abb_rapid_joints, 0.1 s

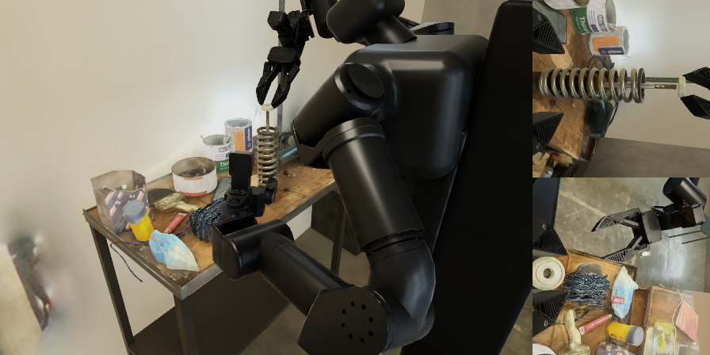R joints -83 -59 60 -124 -56 50 60, 362 -47 331, -12 69 -71, 99 17 0, 35. L joints 46 29 13 -140 21 4 -46, 278 99 176, 50 -85 -17, -86 -50 0, 61. Camera -261 720 648, 55 -67 -49, -77 -63 0
T_ROB_R: MoveAbsJ [-82.7,-59.4,59.9,-124.4,-55.7,50.0,60.3], vmax, fine, tool0;
T_ROB_R: g_MoveTo 35.5;
T_ROB_L: MoveAbsJ [46.3,28.8,12.5,-139.6,20.7,4.0,-45.9], vmax, fine, tool0;
T_ROB_L: g_MoveTo 60.6;

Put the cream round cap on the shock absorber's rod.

T_ROB_R: MoveAbsJ [-82.4,-59.4,60.1,-124.3,-55.4,49.5,60.3], vmax, fine, tool0;
T_ROB_R: g_MoveTo 0.0;
T_ROB_L: g_MoveTo 62.1;
